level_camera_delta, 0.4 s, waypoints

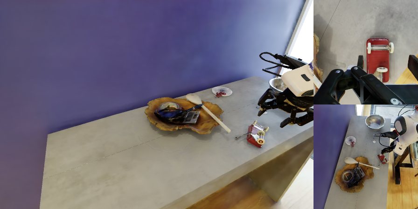R 373 347 442, -12 92 36, 82 30 -48, 70. Camera 436, -1 54 84, 100 2 0

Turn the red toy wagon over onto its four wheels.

R499502503500501500499
